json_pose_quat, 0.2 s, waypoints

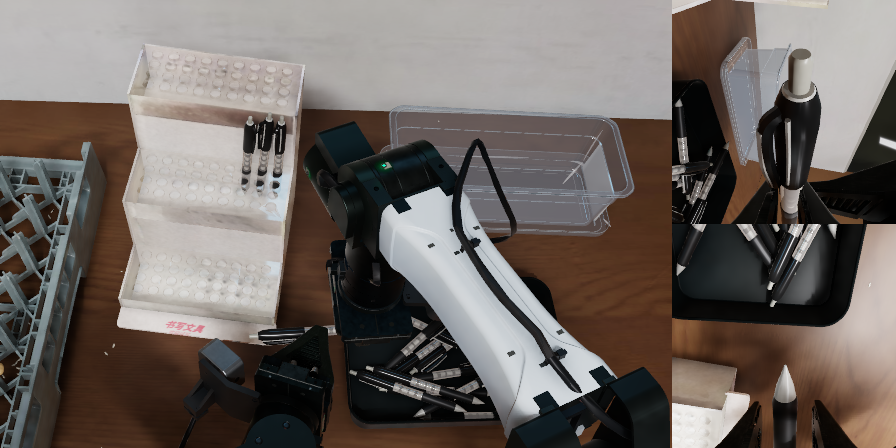R 331 -109 169, -2 0 -100, -100 -8 2, 22. L 319 -67 166, 92 -35 -16, 19 3 98, 9. Camera 2 -7 879, 53 -10 -84, -4 -100 9
{"right": {"position": [0.331, -0.109, 0.169], "rotation": [0.006, 0.735, -0.678, -0.004], "gripper": 0.022}, "left": {"position": [0.319, -0.067, 0.166], "rotation": [0.549, 0.608, 0.461, 0.341], "gripper": 0.009}}

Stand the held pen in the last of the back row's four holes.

{"right": {"position": [0.330, -0.112, 0.182], "rotation": [-0.013, 0.742, -0.670, 0.007], "gripper": 0.024}, "left": {"position": [0.318, -0.065, 0.166], "rotation": [0.549, 0.607, 0.462, 0.340], "gripper": 0.000}}
